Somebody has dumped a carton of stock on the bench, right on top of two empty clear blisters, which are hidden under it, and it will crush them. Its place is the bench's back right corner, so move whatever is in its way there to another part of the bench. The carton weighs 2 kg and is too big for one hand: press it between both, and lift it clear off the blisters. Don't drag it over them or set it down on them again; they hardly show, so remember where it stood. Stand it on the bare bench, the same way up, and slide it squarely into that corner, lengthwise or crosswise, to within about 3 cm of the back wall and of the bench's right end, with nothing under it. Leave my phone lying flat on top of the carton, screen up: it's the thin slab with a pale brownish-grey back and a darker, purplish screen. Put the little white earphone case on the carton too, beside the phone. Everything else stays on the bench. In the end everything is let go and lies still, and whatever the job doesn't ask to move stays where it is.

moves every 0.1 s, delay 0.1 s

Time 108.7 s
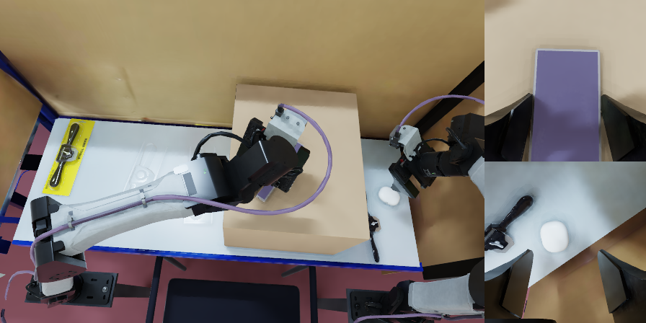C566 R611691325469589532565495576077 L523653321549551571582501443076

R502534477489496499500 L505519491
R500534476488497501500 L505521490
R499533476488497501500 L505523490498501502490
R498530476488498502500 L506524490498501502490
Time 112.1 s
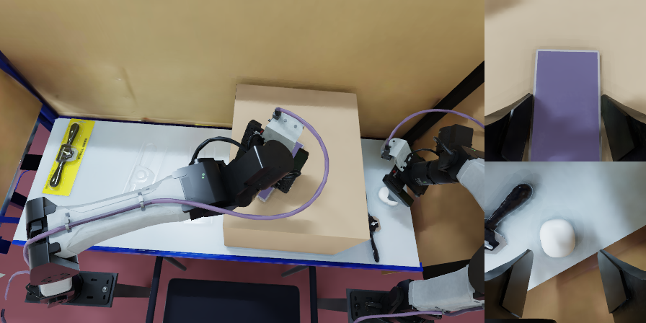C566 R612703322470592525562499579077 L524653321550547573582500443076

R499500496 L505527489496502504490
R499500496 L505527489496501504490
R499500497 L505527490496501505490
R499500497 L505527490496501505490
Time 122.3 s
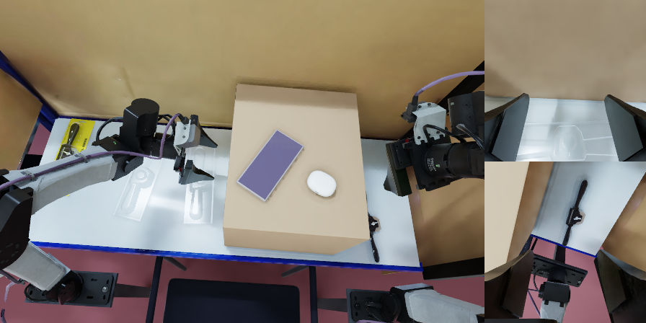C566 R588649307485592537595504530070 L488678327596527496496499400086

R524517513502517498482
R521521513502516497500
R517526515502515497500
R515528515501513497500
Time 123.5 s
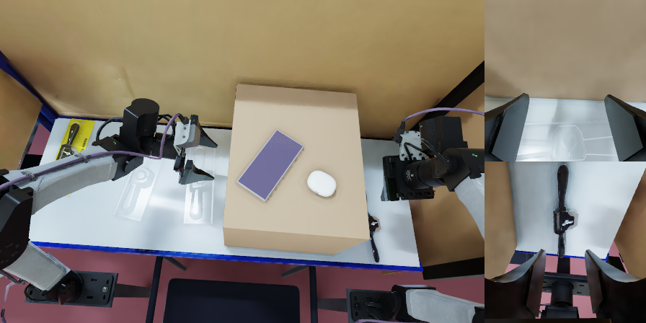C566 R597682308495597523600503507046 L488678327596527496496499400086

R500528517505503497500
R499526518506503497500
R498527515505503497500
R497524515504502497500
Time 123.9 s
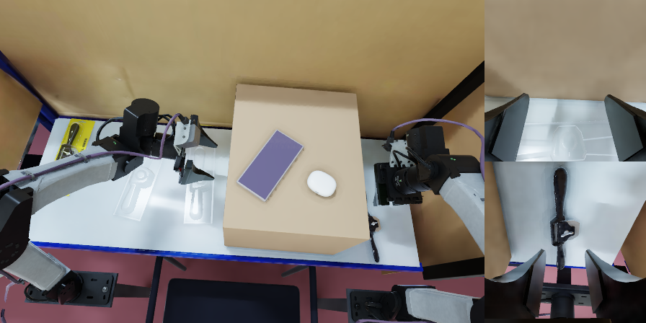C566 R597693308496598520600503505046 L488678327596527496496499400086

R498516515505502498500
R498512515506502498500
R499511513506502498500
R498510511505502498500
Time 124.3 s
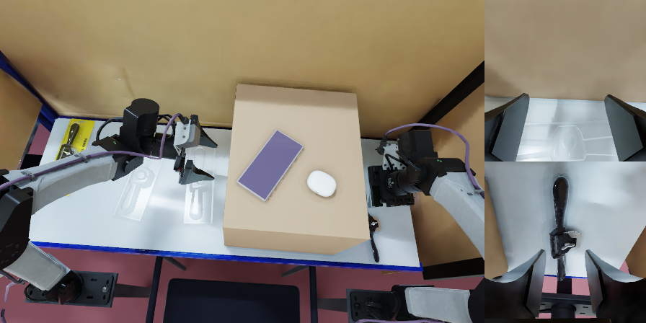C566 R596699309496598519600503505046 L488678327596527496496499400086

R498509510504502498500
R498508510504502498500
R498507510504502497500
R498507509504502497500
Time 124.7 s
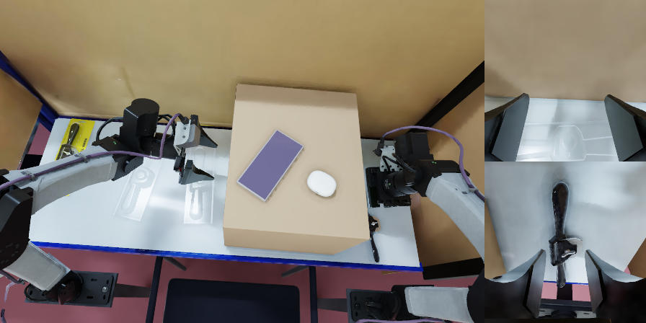C566 R596703309496598519600503505046 L488678327596527496496499400086

R498507509504502497500
R499505508504502498500
R500502508504502498500
R500500508504502498500
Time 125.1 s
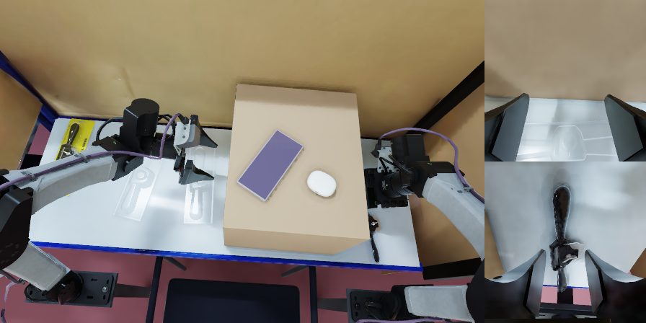C566 R596705309496598519600503505046 L488678327596527496496499400086

R500499508504502498500
R500499507504502498500
R500500507504502498500
R500499507504502498500
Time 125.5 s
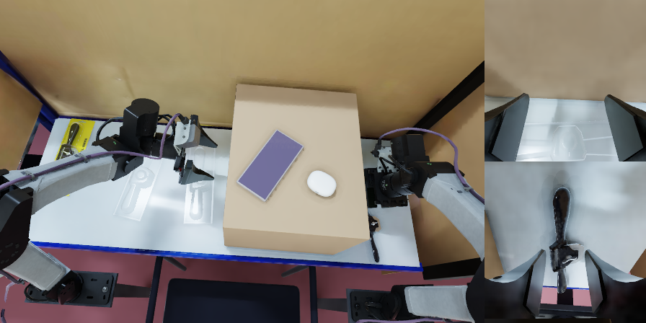C566 R596705310496598520600503505046 L488678327596527496496499400086

R500499507504502498500
R500499507504502498500
R500499507504502498500
R500498507504502498500
R500498507504502498500
R500498507504502498500
R500498507504502498500
R500498507504502498500
R500498507504502498500
R500498506503502498500
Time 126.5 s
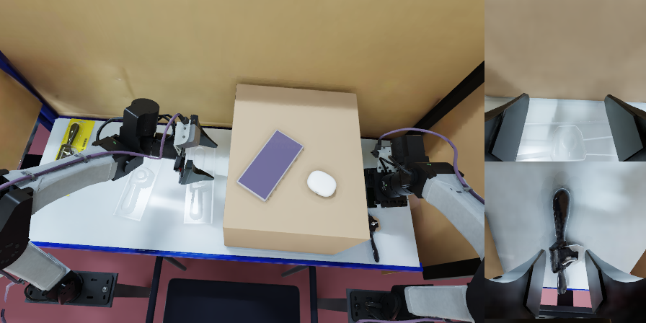C566 R596705310497598521600503504046 L488678327596527496496499400086

R500498504502501498500
R500498503
R500498502
R500498502
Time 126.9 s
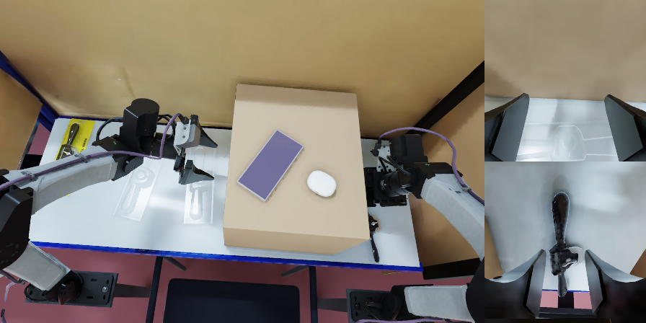C566 R596705311498598522600501503046 L488678327596527496496499400086

R500498502
R500498502
R500498502
R500498502
R499502504504500500500
R499505506506500500500
R498513508509500501500
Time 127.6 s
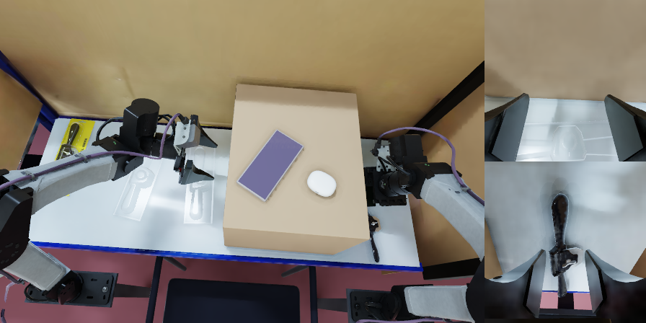C566 R596706311499597523600501503046 L488678327596527496496499400086

R498517510512500501500
R498517510511500501500
R498514510510500501500
R499507512508500501500
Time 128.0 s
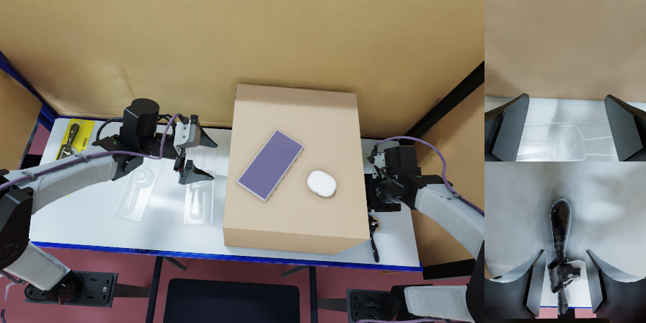C566 R595713310499596527600501503046 L488678327596527496496499400086

R499505509506500500500
R499502507504500500500
R500502504
R500502502501500500460
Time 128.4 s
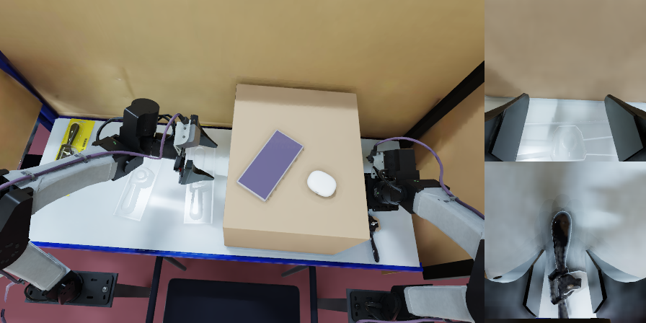C566 R595714312499595533600500504046 L488678327596527496496499400086

R500502501501500500460
R500502500500500500471
R500502500500500500486
R500502500500500500486
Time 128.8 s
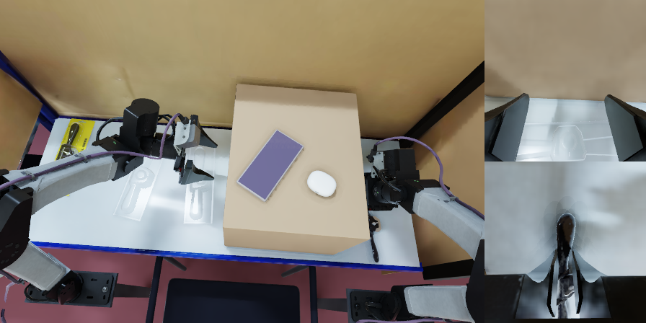C566 R595714313499594533600500503016 L488678327596527496496499400086

R500502500500500500486
R500497500
R500491500
R500477500
R500462500
R500462501
R500455502502499500490
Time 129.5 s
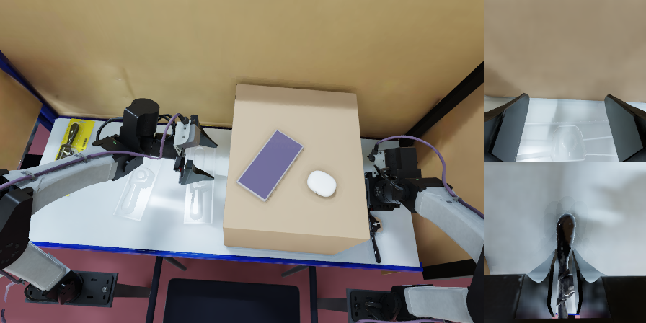C566 R595710313499595533600500503016 L488678327596527496496499400086

R500454498501497499490
R500459495499497499490
R499455494500493497490
R499452493501488495490
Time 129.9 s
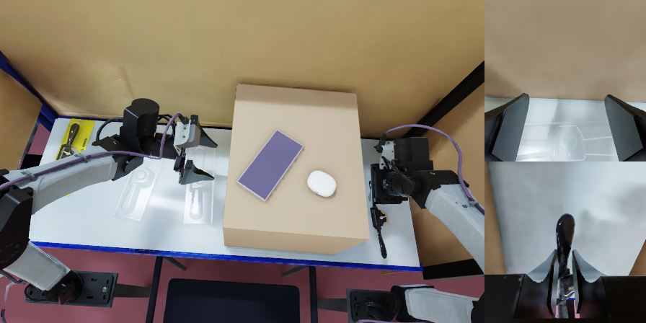C566 R595700314499594535600500504016 L488678327596527496496499400086

R499456492501487494490
R500452492503484493490
R501450491503482491490
R501455491502483491490
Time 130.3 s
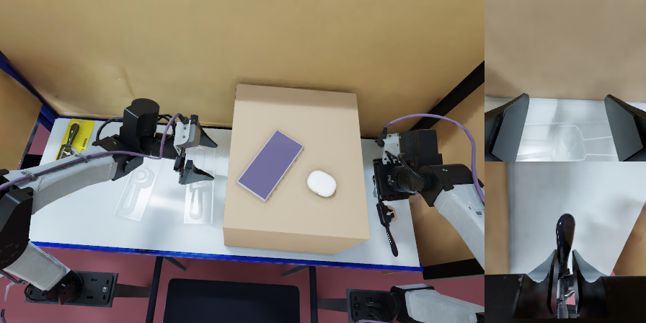C566 R593689314499593537599496515016 L488678327596527496496499400086

R501451491503481491490
R502450490503480490490
R503455490503482491490
R502451490504481491490
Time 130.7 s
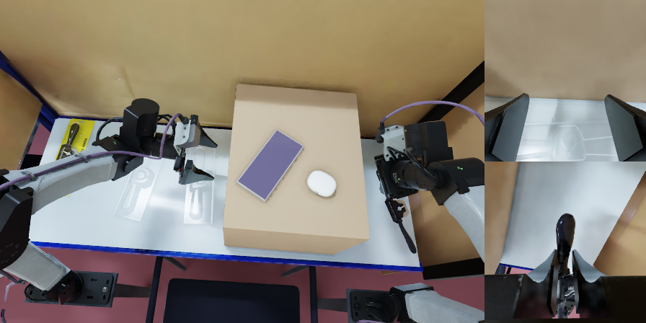C566 R592677313499592540595488530016 L488678327596527496496499400086

R503450489504480490490
R503454490504482490490
R503451490505481490490 L501500500
R503450488504480489490 L502500500
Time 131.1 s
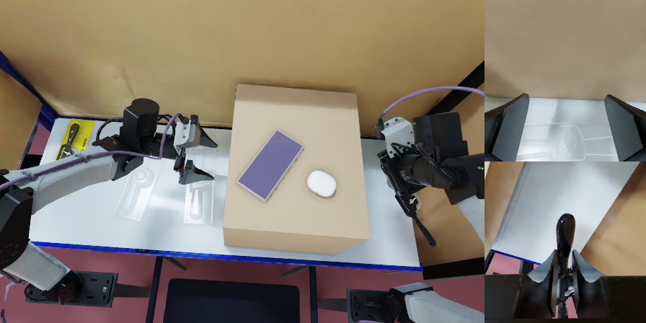C566 R591665313498590543587481545016 L488678327596527496496499400086

R504454489504482490490 L503500500
R504453489504481490490 L506501500
R504458488503481490490 L509501500
R504459489503482490490 L510501501
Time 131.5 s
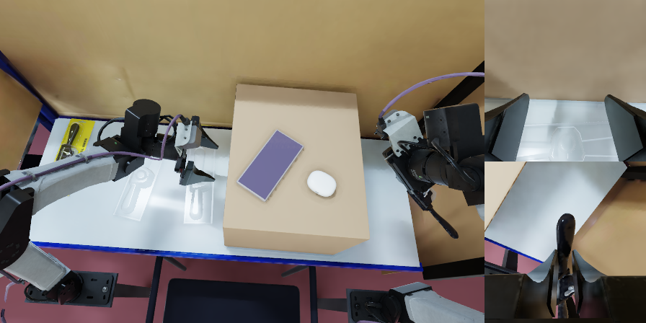C566 R590652311496588547577473557016 L489679326596527495495499400086

R504470492502486491490 L508499504
R505477493501488491490 L507497506
R505480494500489492490 L507496507502498499500
R504479495501490493490 L508496507502498499500
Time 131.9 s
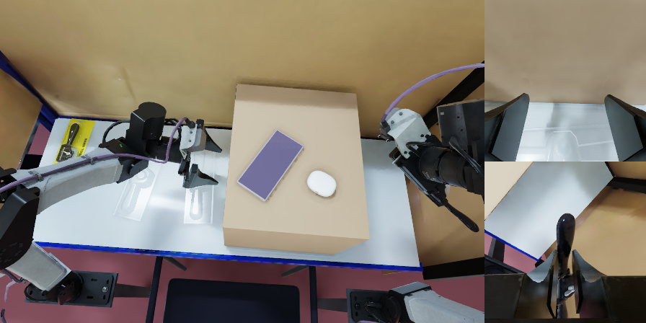C566 R589644310495587548568467565016 L490680325596528494494497400086

R504478496502491494490 L508495507502498499500
R504481496502492494490 L508494507503498499500
R504483496502492494490 L507492508503498499500
R503484497502493495490 L507492509503498499500
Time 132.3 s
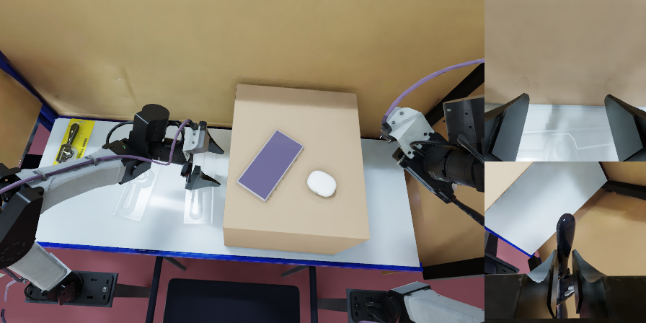C566 R589639309495587549563465569016 L492681324596529493494497400086

R504484497502493495490 L507492509503498498500
R504483498502493495490 L508492510503498498500
R504486498502494495490 L507490510503498498500
R503489498502495496490 L506489510503498498500
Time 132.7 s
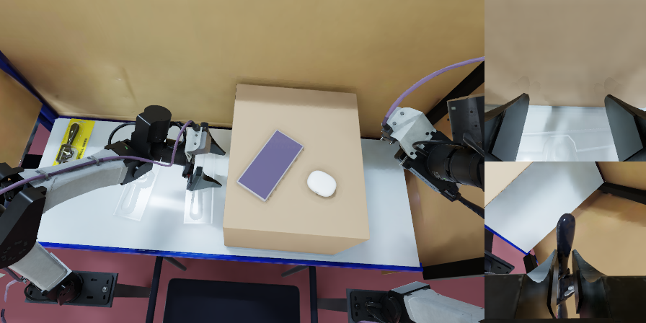C566 R589637309494587549559463572016 L493682324595529493494496400086

R504491498502496497490 L505488510504498498500
R504492498502497497490 L505488510504498498500
R504491499502497497490 L505488510504498498500
R504491499502498497490 L505488510504498498500
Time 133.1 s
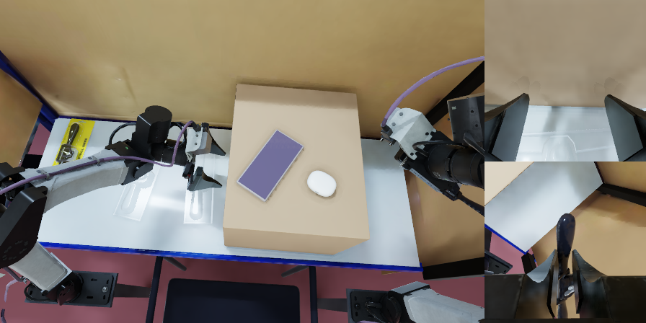C566 R589637309494587549558463573016 L493682324595529493494496400086

R504491499502498497490 L505488510504498498500
R504491499502498497490 L505488510504498498500
R504491499502498498490 L505490508503498498500
R504491499502498498490 L503494505
R504491499502498498490 L501497502
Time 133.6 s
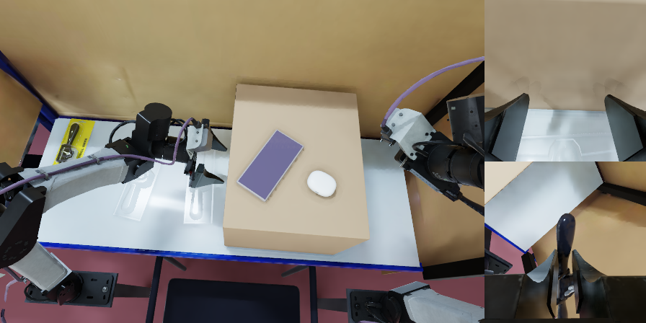C566 R589637309495587549558463573016 L494680326596528495495499400086

R504491500502498498490
R503491500502498498490
R503493500502498498490
R503495500501498498490
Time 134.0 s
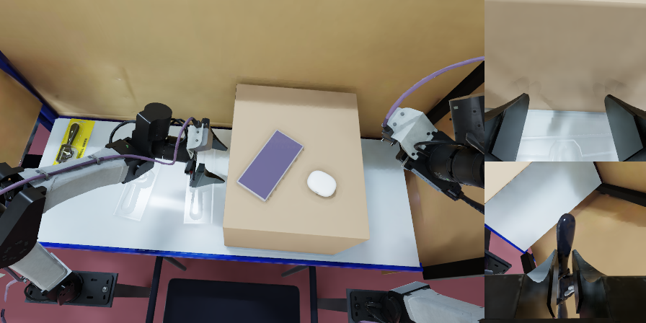C566 R589636309494587549557462573016 L494680326596527496496499400086

R503495500501498498490
R503495499501498498490
R503495500501498498490
R503495500
R503495500
R503495500
R503495500
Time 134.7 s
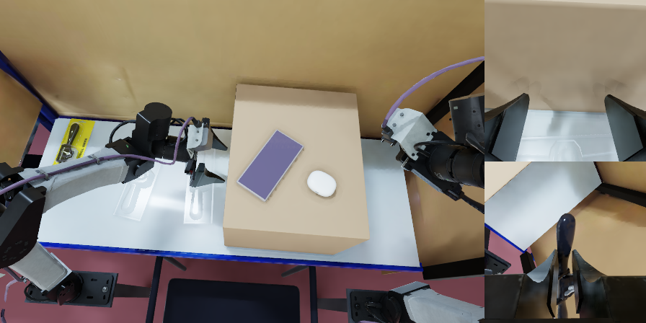C566 R589636308495587549556462573016 L494679326596527496496499400086

R503495500
R502497500
R502499500
hold
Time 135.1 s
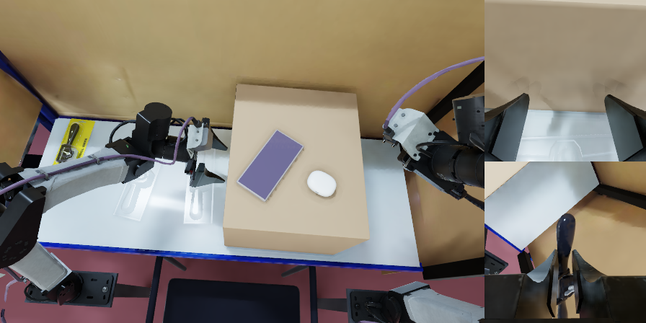C566 R589634308494587550555461574016 L494679326596527496496499400087

hold
L504500500
L509500500
L513496497502502498500
L516493494503504497500
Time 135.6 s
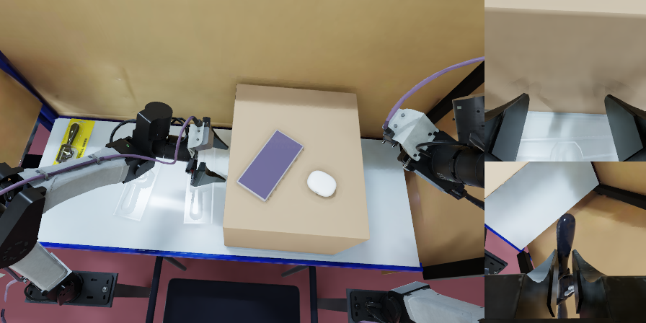C566 R589634308494587550555461574016 L495678326596527496496500400087

L518495494503504497500
L523494494503504497500
L532494494503504497500
L541494494504504496500
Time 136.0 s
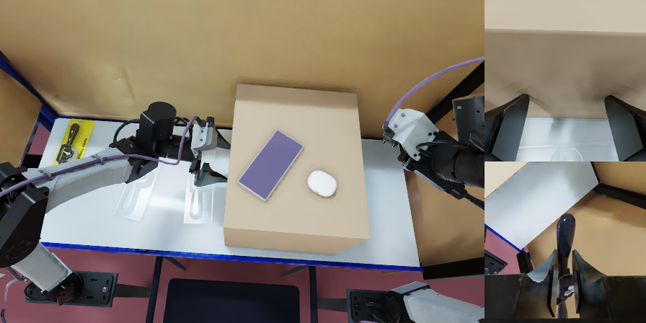C566 R589634308495587550555461574016 L498678326596526495495501400087

L548494493504503496500
L551493493504503496500
R496500499 L554493493504502496500
R492500498501498500490 L556492493504502496500
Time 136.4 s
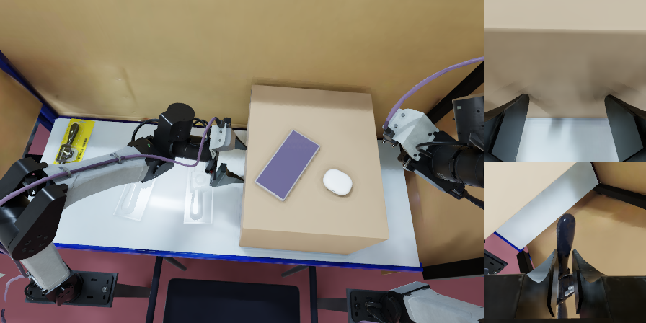C566 R589634308495587550555461574016 L508678326596526494494501400087

R482500495501495500490 L557492492504502496500
R473500492501493500490 L558492491503503496500
R466500490500492501490 L557493490503503496500
R465501489500493501490 L556494488502503496500
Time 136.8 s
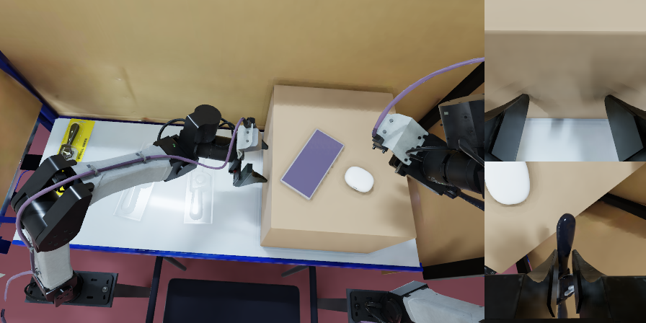C566 R584634307492586550548459578016 L523678326597525495494502400087

R466501489500494501490 L554495487502503496500
R466501489500494501490 L552496487502503497500
R466500490501494501490 L548496487502502497500
R466499490501494502490 L545497487502502497500
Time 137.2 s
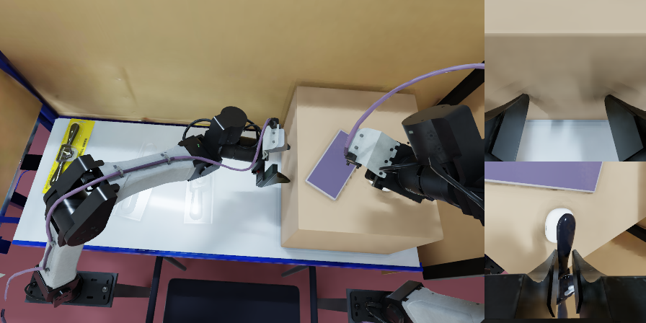C566 R572635304487587548537459583016 L536677326597524495494502400087

R477498493501498502490 L533498486501502498500
R479498495501498502490 L529499487501502498500
R480498496501499502490 L526500487501502498500
R478498495501497502490 L527500487501503498500
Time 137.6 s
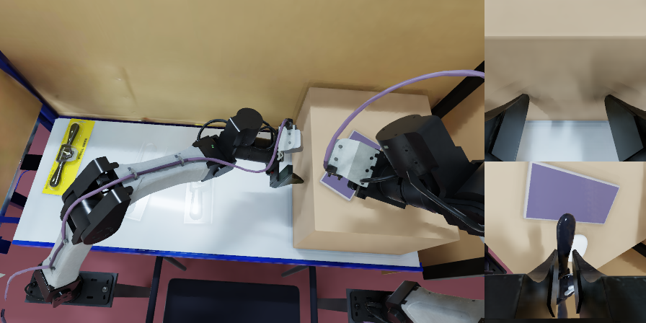C566 R564635302484586548531459586016 L543677325597523495494502400087

R483498496 L523500486502503498500
R486498497501500502490 L522501485502502498500
R487498498501500502490 L521501486502502498500
R487498497 L523501486502503498500
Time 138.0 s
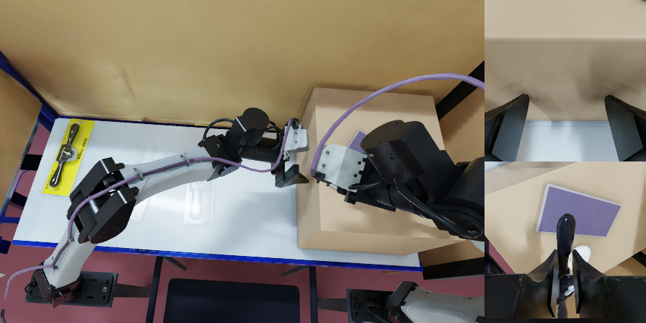C566 R560635300482586547527458587016 L546676326597523495494502400087

R487499498500500502490 L524501485502503498500
R488499498501500502490 L523501485502503498500
R490499498 L523502485502502498500
R491498498501500502490 L523502485502502498500
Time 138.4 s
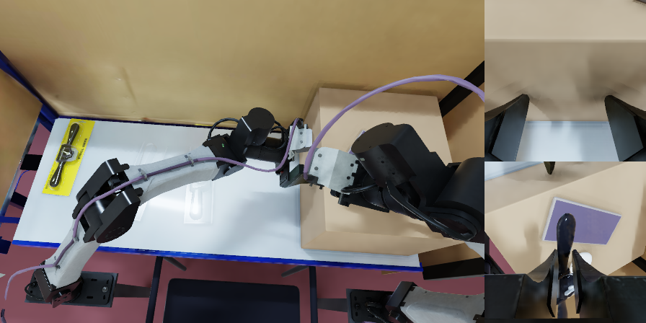C566 R557635300481586547525458587016 L549676325597523495494502400087

R492498499 L521502484502503498500
R494498500 L518502484502503498500
R494499500 L516502485502503498500
R495499500 L515502485503503498500
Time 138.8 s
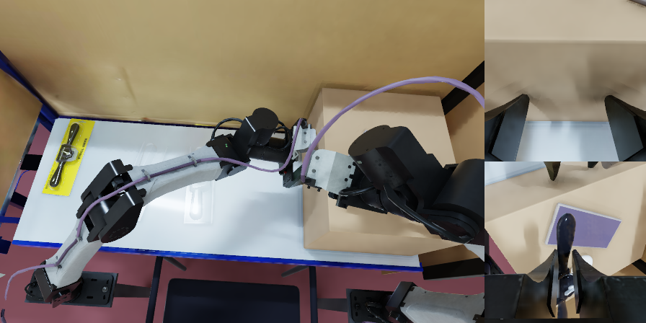C566 R556635300480586547524458588016 L551676325597523495494501400087

R495499500 L515502485503503498500
R495498500 L515502485503503498500
R495499500 L515502485503503498500
R495498500 L515502485503503498500
R495498500 L515502485502503498500
R495498500 L515502485503503498500
R495499500 L515502485503503498500
R495499500 L515502485503503498500
R495499500 L515502485502503498500
R496499501 L515502485502503498500
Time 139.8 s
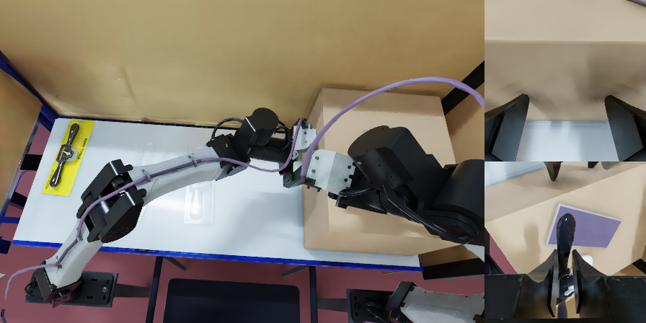C566 R556635299480586547524458588016 L551676325597524495494501400087

R496499501 L515502485503503498500
R496499501 L515502485503503498500
R496499501 L515502485503503498500
R496499501 L515502485503503498500
R496499501 L515502485503503498500
R496498501 L515502485503503498500
R497499501 L515502485503503498500
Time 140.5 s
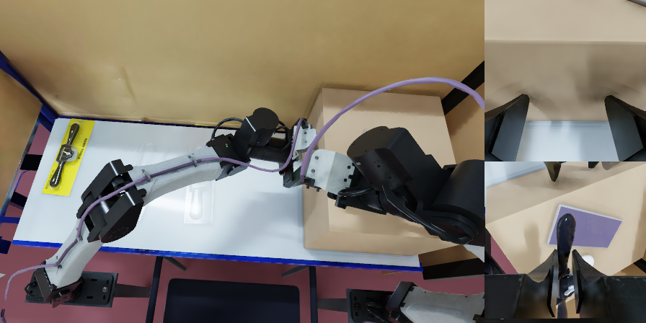C566 R555635299480586547525458587016 L551676325597524495494501400087

R497498502 L515502485503503498500
R498498502 L515502485503503498500
R498498502 L515502485503503498500
R498499501 L515502485503503498500
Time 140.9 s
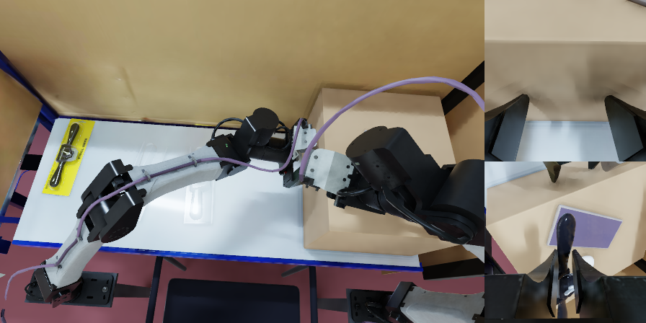C566 R555635299480586547525458587016 L551676325597524495494501400087

R499499501 L515502485503503498500
R499499501 L508502486502502498500
R498499501 L501502487502502498500
R493499501500500502490 L486502489502502499500
R488500500 L471502490501501501500
R485500500500500503490 L464499492
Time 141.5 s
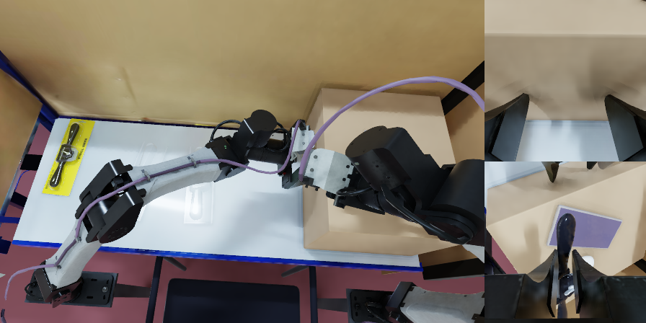C566 R554635299480586547526459587016 L549679324597524495495501400087

R476501500499501504490 L459487498502501500500
R468501500499502506490 L455477505503500498500
R461501499498502507490 L450477508503500498500
R472502499499502506490 L464482504503501498500
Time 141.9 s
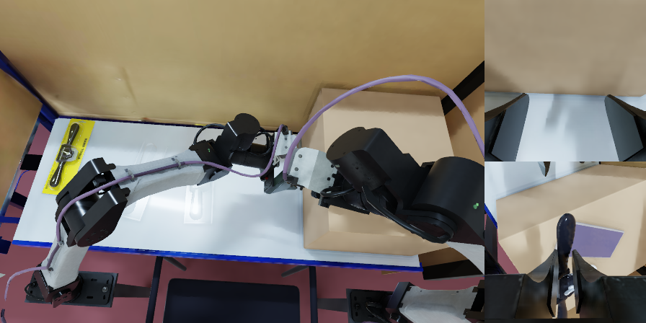C566 R547635299477586546526460588016 L537681324596529496496497400087

R471501499499503507490 L465486499503501498500
R468500499498503507490 L462491495502500499500
R459500499498503508490 L453492494501499501500
R468502500498502506490 L464487499
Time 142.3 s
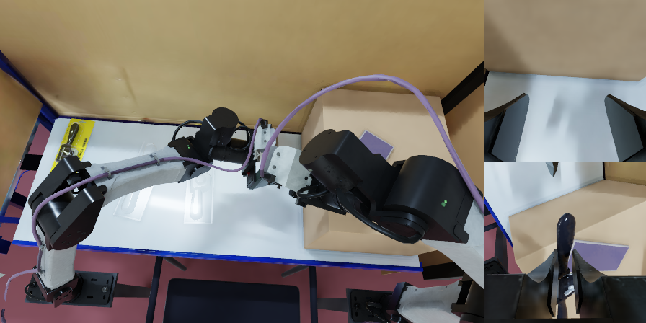C566 R537636299474585545530463588016 L526679325595530498499496400087

R469503498498502506490 L463484500504498499500
R467501498498503507490 L460489496503498500500
R458500497498502509490 L451494492501497501500
R468502498498502507490 L463493496
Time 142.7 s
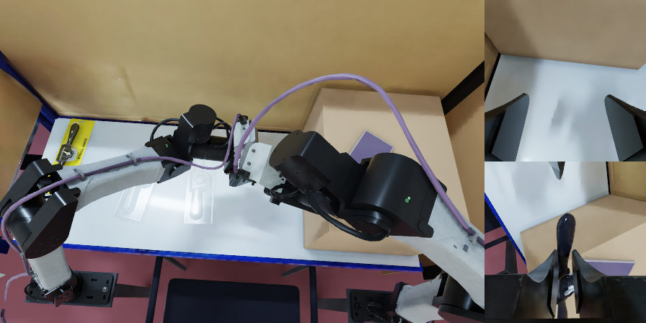C566 R526637299470585544533466588016 L515676327595530503505497400087

R469504498497502506490 L463492496502497500500
R468503498497502506490 L461494494502497500500
R460503497497502508490 L452496492501495501500
R471505496497501505490 L463494495502497500500
